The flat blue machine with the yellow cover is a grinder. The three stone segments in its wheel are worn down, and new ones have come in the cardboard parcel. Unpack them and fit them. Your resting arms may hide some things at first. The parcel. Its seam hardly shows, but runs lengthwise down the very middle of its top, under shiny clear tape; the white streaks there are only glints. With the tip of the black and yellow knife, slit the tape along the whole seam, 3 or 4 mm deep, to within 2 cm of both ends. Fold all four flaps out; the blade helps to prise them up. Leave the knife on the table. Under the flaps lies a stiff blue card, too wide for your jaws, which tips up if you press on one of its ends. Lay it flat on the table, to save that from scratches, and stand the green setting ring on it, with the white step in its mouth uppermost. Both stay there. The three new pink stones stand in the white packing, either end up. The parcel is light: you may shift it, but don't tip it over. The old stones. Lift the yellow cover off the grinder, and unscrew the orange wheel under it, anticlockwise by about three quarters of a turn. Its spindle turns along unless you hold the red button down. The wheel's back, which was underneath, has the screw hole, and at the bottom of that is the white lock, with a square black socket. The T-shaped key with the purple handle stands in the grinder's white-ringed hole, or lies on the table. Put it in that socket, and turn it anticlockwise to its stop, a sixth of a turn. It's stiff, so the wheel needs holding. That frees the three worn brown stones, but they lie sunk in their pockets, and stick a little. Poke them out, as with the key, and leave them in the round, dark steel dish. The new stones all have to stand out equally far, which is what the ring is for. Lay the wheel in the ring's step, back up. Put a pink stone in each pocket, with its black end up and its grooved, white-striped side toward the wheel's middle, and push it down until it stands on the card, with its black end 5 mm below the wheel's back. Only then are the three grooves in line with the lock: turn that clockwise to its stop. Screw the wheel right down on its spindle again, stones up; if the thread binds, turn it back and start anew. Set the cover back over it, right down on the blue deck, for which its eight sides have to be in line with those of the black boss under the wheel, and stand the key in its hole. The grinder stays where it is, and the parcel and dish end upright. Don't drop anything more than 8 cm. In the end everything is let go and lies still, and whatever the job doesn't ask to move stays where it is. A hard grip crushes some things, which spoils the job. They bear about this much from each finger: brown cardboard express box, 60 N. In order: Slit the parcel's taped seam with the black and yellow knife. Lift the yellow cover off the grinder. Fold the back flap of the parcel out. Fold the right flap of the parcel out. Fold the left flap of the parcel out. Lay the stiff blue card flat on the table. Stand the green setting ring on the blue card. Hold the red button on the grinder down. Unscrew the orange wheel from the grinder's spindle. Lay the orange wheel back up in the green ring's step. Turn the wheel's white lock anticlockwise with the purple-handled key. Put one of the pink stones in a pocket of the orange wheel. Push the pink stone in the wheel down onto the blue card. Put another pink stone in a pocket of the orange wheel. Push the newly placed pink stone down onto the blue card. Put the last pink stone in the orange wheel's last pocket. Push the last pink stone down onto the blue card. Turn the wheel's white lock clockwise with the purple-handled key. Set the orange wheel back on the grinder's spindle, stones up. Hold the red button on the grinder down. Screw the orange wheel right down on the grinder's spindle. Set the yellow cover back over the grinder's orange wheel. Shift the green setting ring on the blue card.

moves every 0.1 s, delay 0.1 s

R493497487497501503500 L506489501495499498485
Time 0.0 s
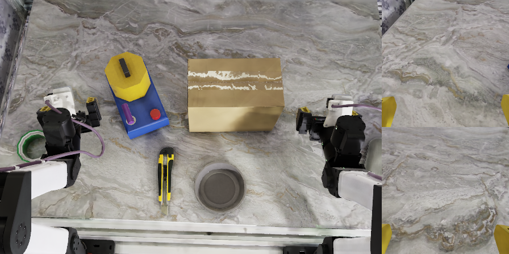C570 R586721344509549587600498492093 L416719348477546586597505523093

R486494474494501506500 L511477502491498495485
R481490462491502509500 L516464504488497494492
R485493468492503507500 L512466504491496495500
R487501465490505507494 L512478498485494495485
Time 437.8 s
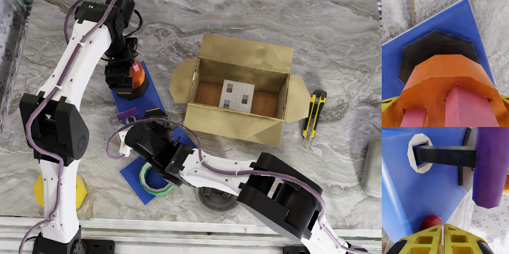C570 R473719341477551583490414550000 L456711365505600505503495600078

R502505498 L498510494497500501490
R502505498 L499508495
R501505498 L499504497
R502505498 L499504497
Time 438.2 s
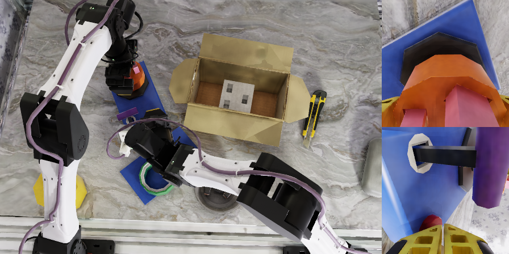C570 R473719341477551583490414550000 L456713365505600503503497600078

R502505498 L499504497
R502505498 L499504497
R501505498 L499504497
R501505498 L499504497
R502505498 L499504497
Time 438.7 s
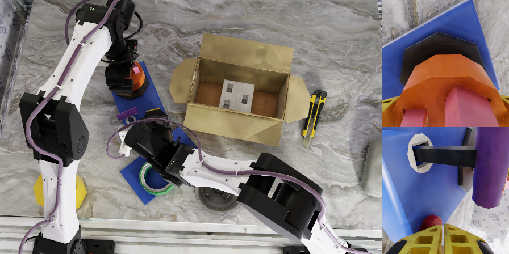C570 R473719341477551583490414550000 L456713365505600504503496600078

R502505498 L499504497
R502505498 L499504497
R502505498 L499504497
R502505498 L498505496
R501505498 L498507495
R502505498 L498507495499522502490
R502505498 L498507496499544503490
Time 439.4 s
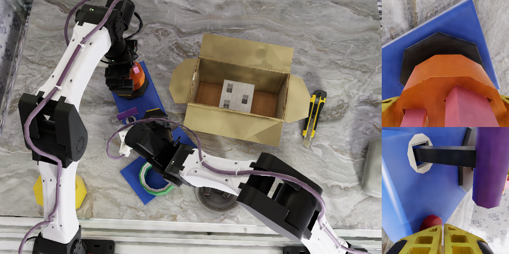C570 R473719341477551583490414550000 L456713365505600505505495600078

R502505498 L497507496500562504490
R501505498 L497507497501571505490
R501505498 L496507498502575506490
R501505498 L495507500503577506490
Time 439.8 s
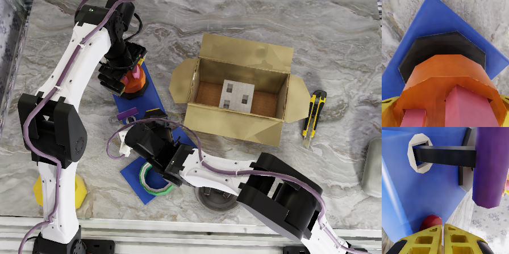C570 R473719341477551583490414550000 L457713363507600503555494583078

R501505498 L495506501504578506490
R502505498 L496506503504579506490
R502505498 L496506505505579505490
R502505498 L497506506505580505490
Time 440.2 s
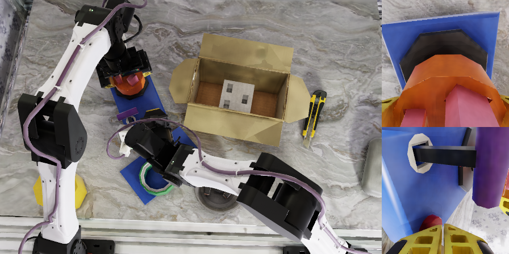C570 R473719341477551583490414550000 L456713362506600501597494524078

R501505498 L497507507505558504490
R502505498 L499508508504537502490
R502505498 L500508508504540502490
R502505498 L500508509504553502490
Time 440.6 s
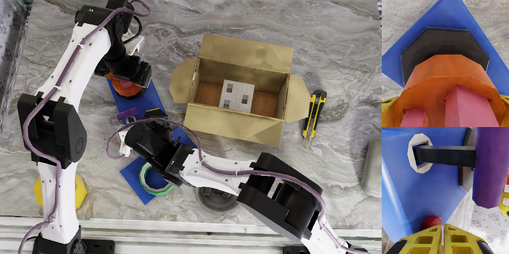C570 R473719341477551583490414550000 L455713361504600500595496469078

R501505498 L501508509505566502490
R501505498 L502508510505573501490
R502505498 L503508509504555500490
R502505498 L504508509504535499490
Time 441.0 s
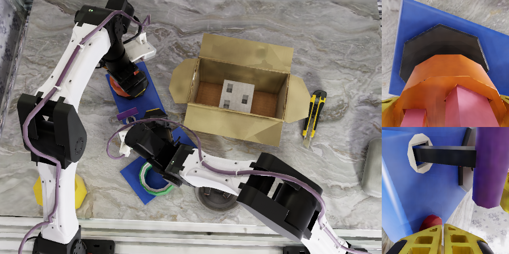C570 R473719341477551583490414550000 L454713361502600500563499423078

R502505498 L505508509503519499490
R501505498 L506508509503510498490
R501505498 L507507509502506498490
R501505498 L507508509502503498490
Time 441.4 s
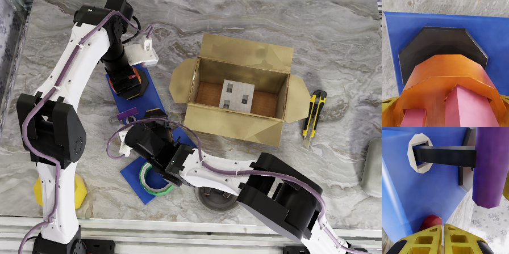C570 R473719341477551583490414550000 L453713361501600500546500411078

R501505498 L507508509502502498490
R502505498 L507507509502502498490
R502505498 L507508509502501498490
R502505498 L506507509502501498490
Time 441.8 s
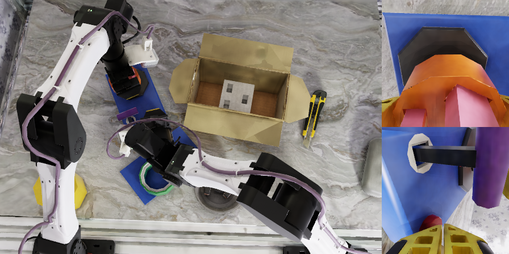C570 R473719341477551583490414550000 L453713361501600500545500410078

R502505498 L505507509
R502505498 L504507509
R501505498 L505507508
R501505498 L505507507
R502505498 L504507506
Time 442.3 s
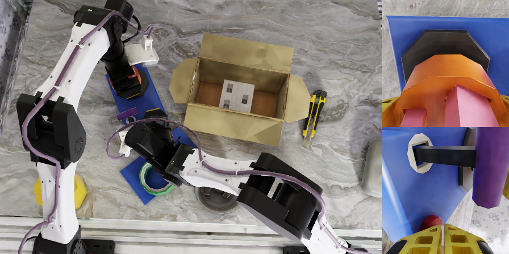C570 R473719341477551583490414550000 L453713362501600502544501410078

R502505498 L503507505
R501505498 L503507505
R501505498 L503507505
R502505498 L503507505
R502505498 L503507505
R502505498 L503507505
R501505498 L504507505
R501505498 L504507505
R501505498 L503507505
R502505498 L503507505501521499490
R502505498 L503507505502543500490
R502505498 L503507505502561501490
R501505498 L503507503502570502490
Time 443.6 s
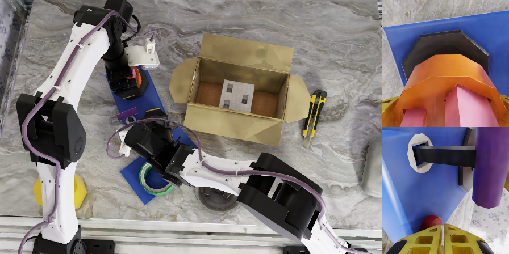C570 R473719341477551583490414550000 L453713363502600503523502403078

R501505498 L502507502502574502490
R501505498 L501507499501577503490
R502505498 L499506497500556503490
R502505498 L498506497499535503490
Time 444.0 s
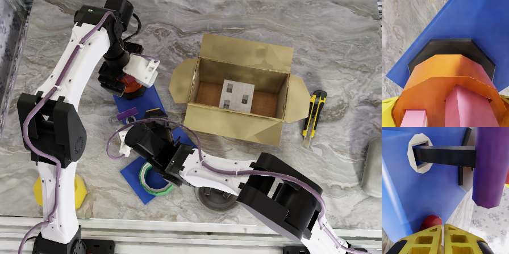C570 R473719341477551583490414550000 L455713365505600504457506410078

R502505498 L497506497499518503490
R502505498 L498504498499509502490
R502505498 L498502498500505502490
R501505498 L497502498
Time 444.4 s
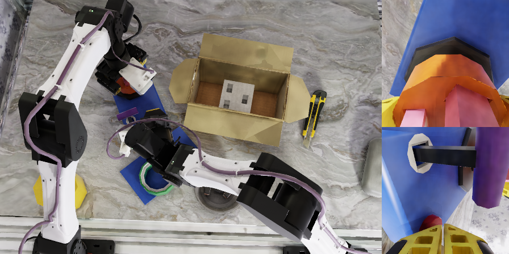C570 R473719341477551583490414550000 L455714364505600503438505421078

R501505498 L497502498
R502505498 L497502498
R502505498 L497502498
R501505498 L497502498
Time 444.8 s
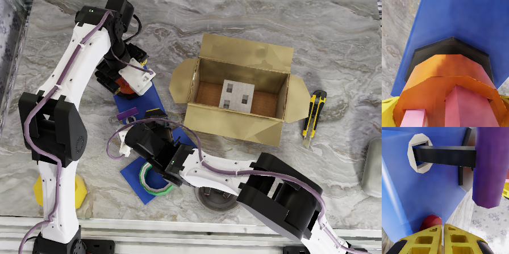C570 R473719341477551583490414550000 L455714364505600503436505423078

R501505498 L497502498
R501505498 L497502498
R502505498 L497502498
R502505498 L497502498
R502505498 L497502498
R501505498 L497499498
R501505498 L498495498
R502505498 L498495498498477501490
R502505498 L497495498497455500490
R502505498 L497495498496436499490
R501505498 L497496499496426499490
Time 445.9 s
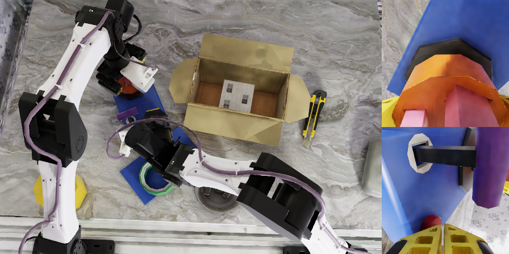C570 R473719341477551583490414550000 L455714364505600503453505412078

R501505498 L498496499496421498490
R502505498 L498496499495419498490
R501505498 L498496499495417498490
R502505498 L498496499496417498490
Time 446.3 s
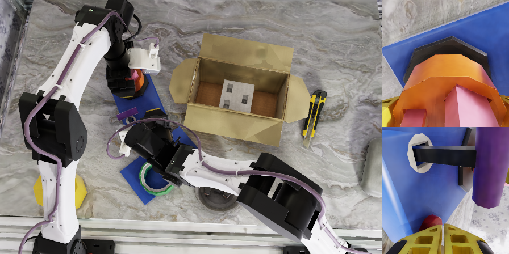C570 R473719341477551583490414550000 L455714364504600502520501402078

R501505498 L498496499496416498490
R502505498 L498497499496416498490
R502505498 L498497499496416498490
R502505498 L498498499496416498490
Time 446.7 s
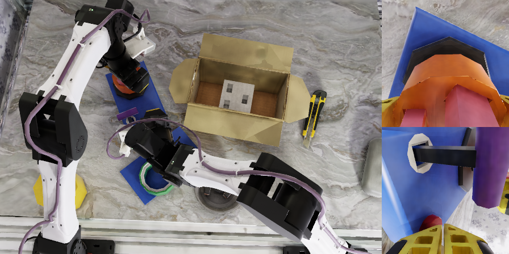C570 R473719341477551583490414550000 L455714364505600502581497442078

R501505498 L498498499495416498490
R501505498 L498498499495416498490
R501505498 L498498499496438499490
R502505498 L498498499498460500490
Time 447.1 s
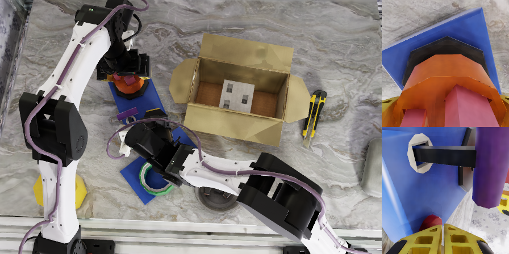C570 R473719341477551583490414550000 L455714363505600502599495512078

R502505498 L498498499499477501490
R502505498 L498498499499486501490
R501505498 L497498499499491501490
R501505498 L497497499499494501490
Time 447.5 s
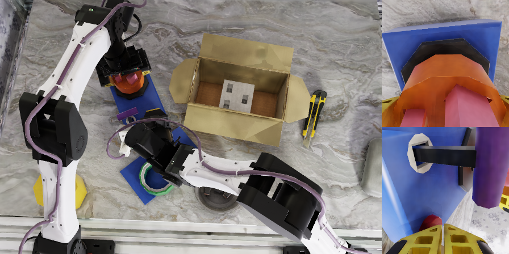C570 R473719341477551583490414550000 L455714363505600502594495535078

R502505498 L498497499500496501490
R502505498 L498497499
R502505498 L498498499
R501505498 L498498499
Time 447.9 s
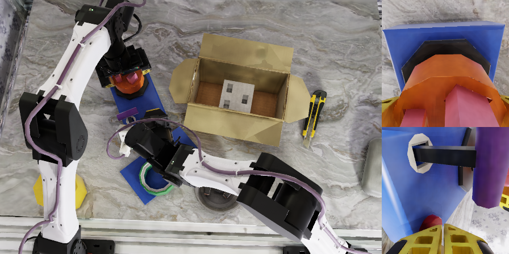C570 R473719341477551583490414550000 L455714363505600502592495539078

R501505498 L498498499
R502505498 L498498499
R502505498 L498498499
R502505498 L499498499499479500490
R501505498 L499498500498457500490
R501505498 L499497500497439499490
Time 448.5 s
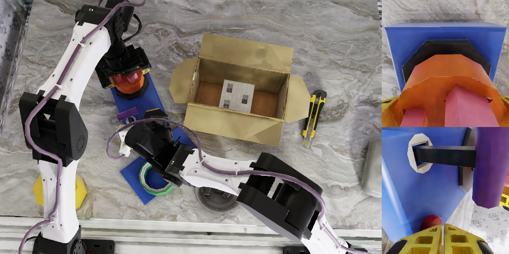C570 R473719341477551583490414550000 L455714363505600501588495547078

R502505498 L498495500498430498490
R502505498 L498495500498425498490
R502505498 L498496500497422498490
R502505498 L499496500498443498490
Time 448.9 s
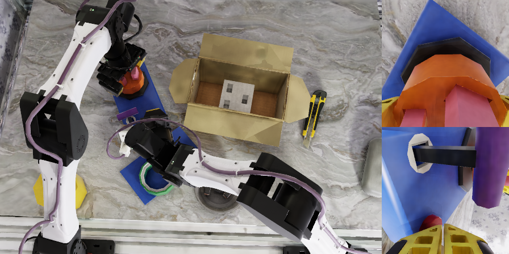C570 R473719341477551583490414550000 L456714364505600501543497590078

R501505498 L499496500499464499490
R501505498 L499496500500481500490
R501505498 L500496500500490500490
R501505498 L499493500501494500490
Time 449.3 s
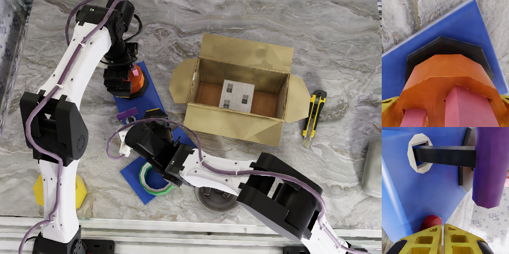C570 R473719341477551583490414550000 L456714364505600501508498600078

R502505498 L499489500501497500490
R502505498 L499485500
R502505498 L500482500
R501505498 L500482499
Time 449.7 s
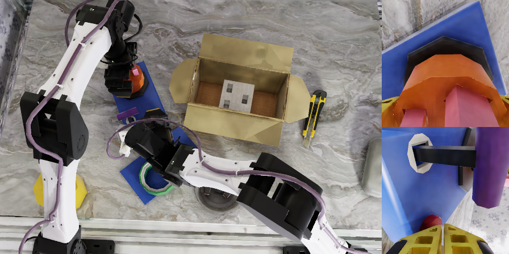C570 R473719341477551583490414550000 L456714364505600501504499600078

R502505498 L499482499
R502505498 L499482499
R502505498 L499482499
R502505498 L500482499
R501505498 L500482499
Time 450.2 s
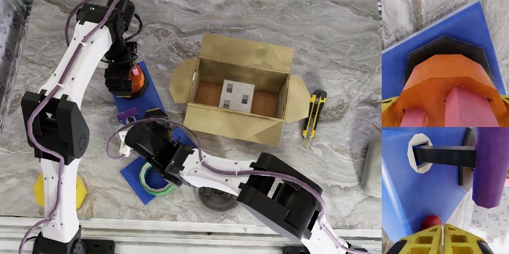C570 R473719341477551583490414550000 L456714364504600500503500600078

R501505498 L500484499
R501505498 L499487497
R502505498 L499491495
R502505498 L500492495
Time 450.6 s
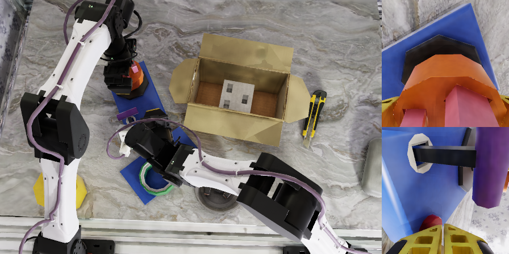C570 R473719341477551583490414550000 L455712365504600502503498600078

R502505498 L501492497
R501505498 L501492499
R501505498 L501492500
R502505498 L501492500
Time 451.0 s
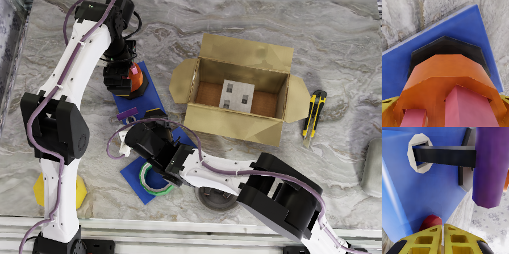C570 R473719341477551583490414550000 L455712364503600500503499600078

R502505498 L501493500
R502505498 L501495500
R501505498
R501505498 L501502500
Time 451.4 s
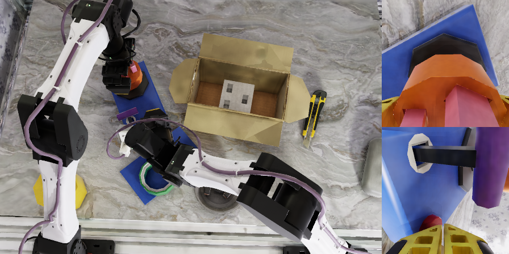C570 R473719341477551583490414550000 L455709364504600503503497600078

R502505498 L501503500
R502505498 L501503500
R502505498 L501503500
R501505498 L501503500
R502505498 L501503500
R501505498 L501503500
R502505498 L501503500
R502505498 L501503500
R502505498 L502505500
R501505498 L502506500
R501505498 L502508501
R501505498 L502510501
R502505498 L502510501
R502505498 L501510501
R502505498 L501509502
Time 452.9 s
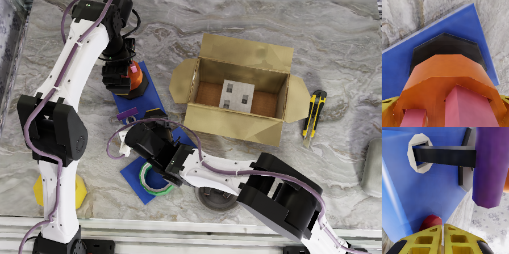C570 R473719341477551583490414550000 L455709363504600502504498600078

R501505498 L501509502
R501505498 L501509502
R502505498 L501508502
R502505498 L501506503
R502505498 L501504503
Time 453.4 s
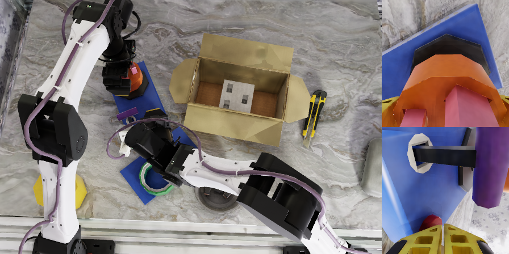C570 R473719341477551583490414550000 L455711363504600502504498600078

R502505498 L501505502
R502505498 L501507501
R501505498 L500506500
R501505498 L500506500
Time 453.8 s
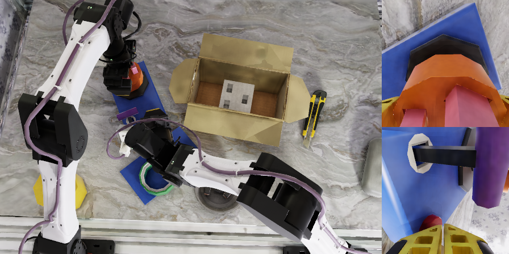C570 R473719341477551583490414550000 L455712364504600502504497600078

R501505498 L500506500
R502505498 L500505500
R502505498 L501502501
R502505498
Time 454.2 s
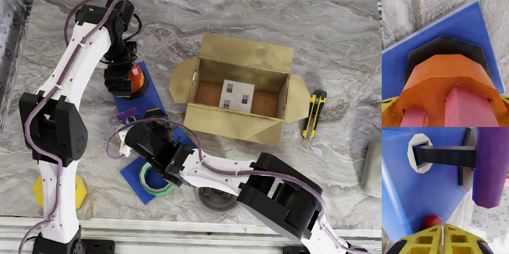C570 R473719341477551583490414550000 L456714364505600502504498600078

R502505498
R501505498
R501505498
R502505498
R502505498
R501505498
R501505498
R501505498
R502505498
R502505498
R502505498
R501505498 L500502500
R501505498 L501503500
R502505498 L501503500501521502490
R502505498 L501503500502543502490
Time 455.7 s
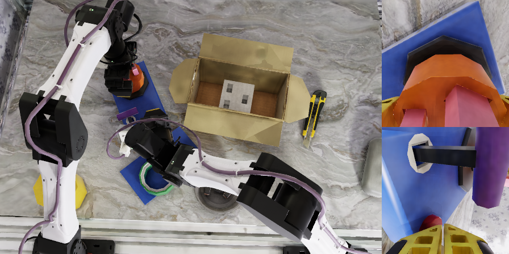C570 R473719341477551583490414550000 L456714364505600502504498600078

R502505498 L501503500503562503490
R502505498 L501503500503573503490
R502505498 L501503500503578504490
R501505498 L501503501504580504490
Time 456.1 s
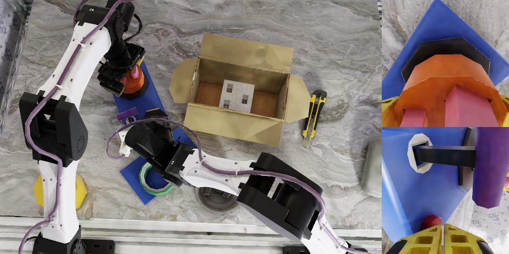C570 R473719341477551583490414550000 L456714364505600502553496585078

R501505498 L501503501504581504490
R501505498 L501503501504582504490
R502505498 L501503501504582504490
R502505498 L501503501504583504490
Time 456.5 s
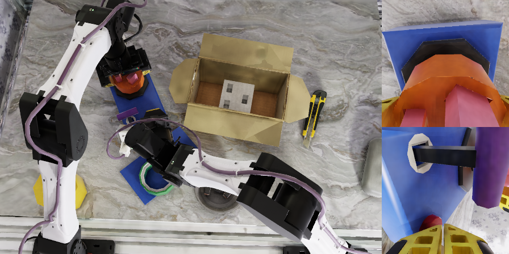C570 R473719341477551583490414550000 L455714364504600502596495527078

R502505498 L501504501503561503490
R501505498 L502505501502539502490
R502505498 L502505502502544502490
R502505498 L502505501502556502490
